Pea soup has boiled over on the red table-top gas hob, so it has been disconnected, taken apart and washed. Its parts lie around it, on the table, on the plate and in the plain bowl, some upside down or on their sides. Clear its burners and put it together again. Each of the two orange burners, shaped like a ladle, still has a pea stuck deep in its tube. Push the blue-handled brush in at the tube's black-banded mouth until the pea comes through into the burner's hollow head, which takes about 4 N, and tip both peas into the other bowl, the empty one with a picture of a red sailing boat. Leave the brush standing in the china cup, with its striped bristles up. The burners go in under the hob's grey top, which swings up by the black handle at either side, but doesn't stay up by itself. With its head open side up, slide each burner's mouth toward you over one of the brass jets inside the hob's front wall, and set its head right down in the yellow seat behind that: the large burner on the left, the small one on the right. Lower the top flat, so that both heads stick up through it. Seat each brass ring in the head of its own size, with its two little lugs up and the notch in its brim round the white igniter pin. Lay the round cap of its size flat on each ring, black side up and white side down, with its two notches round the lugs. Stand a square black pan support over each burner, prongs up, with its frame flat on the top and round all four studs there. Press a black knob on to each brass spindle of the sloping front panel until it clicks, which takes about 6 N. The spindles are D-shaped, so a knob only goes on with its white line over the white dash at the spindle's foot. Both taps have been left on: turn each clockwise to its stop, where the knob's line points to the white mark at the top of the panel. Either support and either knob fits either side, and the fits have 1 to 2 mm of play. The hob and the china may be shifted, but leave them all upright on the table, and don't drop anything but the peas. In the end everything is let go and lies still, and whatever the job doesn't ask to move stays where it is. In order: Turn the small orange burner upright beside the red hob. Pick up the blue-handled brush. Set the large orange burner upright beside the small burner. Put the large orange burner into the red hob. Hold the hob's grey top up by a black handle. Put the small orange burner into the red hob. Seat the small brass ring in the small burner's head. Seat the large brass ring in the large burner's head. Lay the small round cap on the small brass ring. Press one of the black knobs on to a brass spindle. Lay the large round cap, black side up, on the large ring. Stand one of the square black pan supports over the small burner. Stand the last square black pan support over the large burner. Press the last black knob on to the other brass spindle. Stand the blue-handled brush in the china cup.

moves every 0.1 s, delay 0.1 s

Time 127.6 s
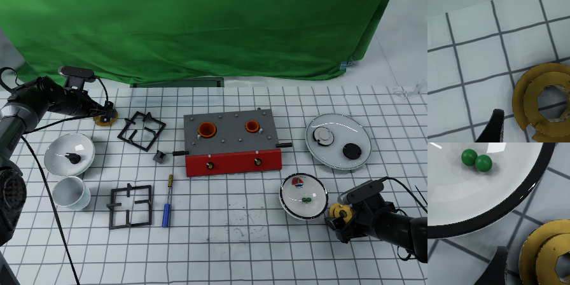C560 R576665297484588545591496541075 L419657365508591541598501478088

R500500500500500500460
R500500500500500500460
R500500500500500500460
R500500500500500500460
R500500500500500500460
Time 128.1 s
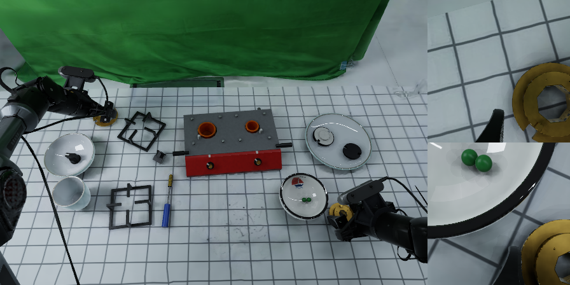C560 R576665297484588545591496541060 L419657365508591541598501478088

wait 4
R499488501
R499475503501499500490
R495461517504496500490
R490450533508492501490
R483445546511489501490
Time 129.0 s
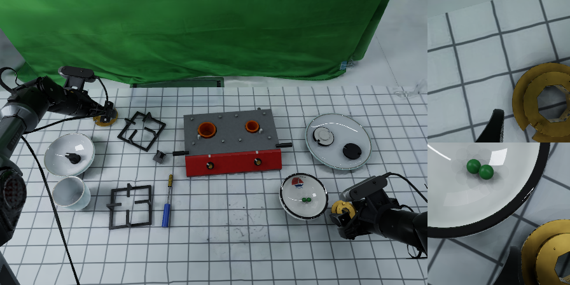C560 R576657301483588545590495544060 L419657365508591541598501478088

R477443553512487501490
R470445557511484501490
R466450558509483502490
R461459558505481501490
R457465558503480501490
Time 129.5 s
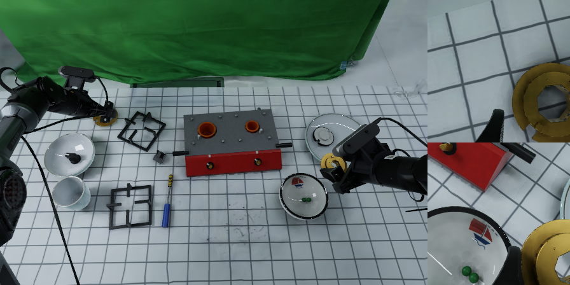C560 R563638324471581551578489562060 L419657365508591541598501478088

R451474556501480500490
R447482553499479499490
R442491548498479498490
R441496544497480498490
R441507535495481497490
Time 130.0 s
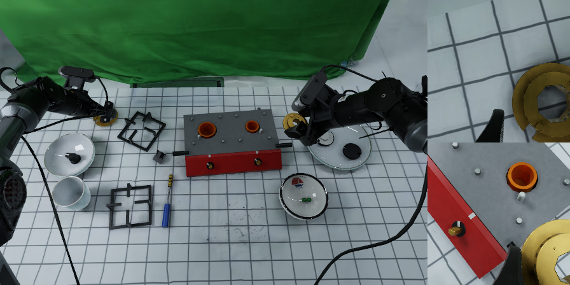C560 R541635346458583537554491583060 L419657365508591541598501478088

R443516528493482496490
R457522518494486496490
R470525510496491497490
R484522505498496499490
R493518505
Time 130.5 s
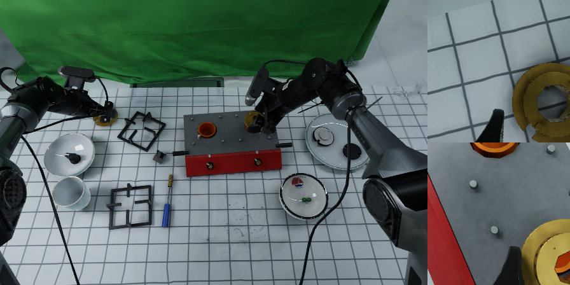C560 R523650352457589518537499593060 L419657365508591541598501478088

R497505505
R497495506504500501490
R497494505504500501490
R498494503503500501490
R498494503503500501490
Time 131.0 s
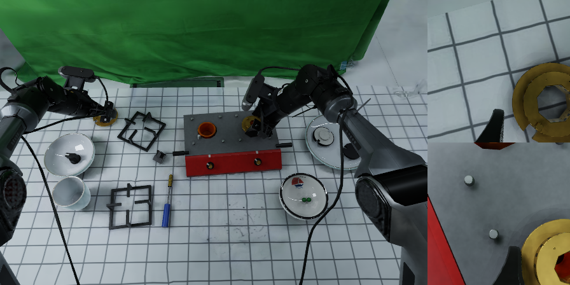C560 R523653353458589519538498593060 L419657365508591541598501478088

R499494503
R499494503
R499495502
R498494501
R498494501
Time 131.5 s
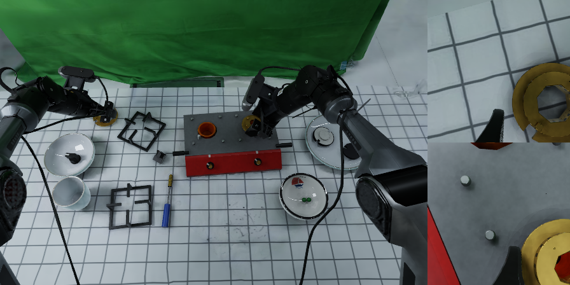C560 R523653354458588520537497593060 L419657365508591541598501478088

R499494501
R499495501
R499495501
R499495500
R499496500
R500497500
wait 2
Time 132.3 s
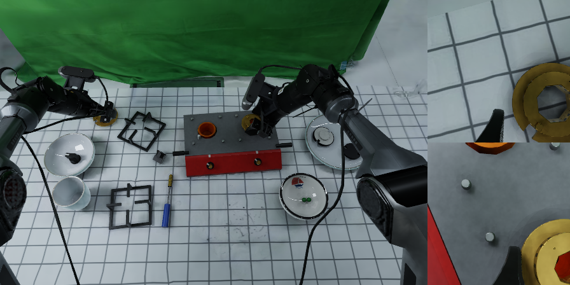C560 R523652354457588521537496593060 L419657365508591541598501478088

hold
R501501501
R503501502
R502504502
R501508501
R501512500
R501515500
R502514500
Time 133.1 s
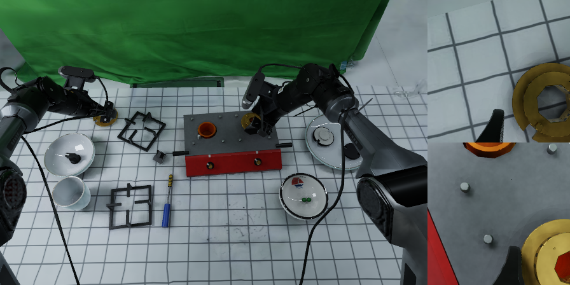C560 R522651354456587522537495593060 L419657365508591541598501478088

R502514500
R502512500
R502511500
R502511500
R502511500
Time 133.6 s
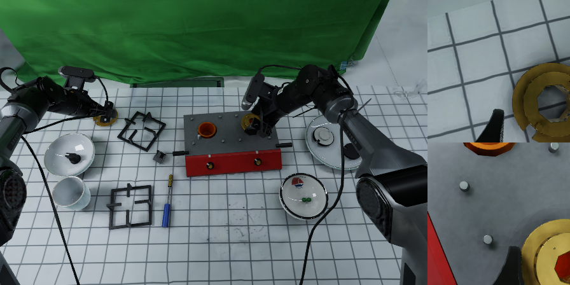C560 R522652354456587522537495593060 L419657365508591541598501478088

R502509500
R502506500
R501503499
hold
hold
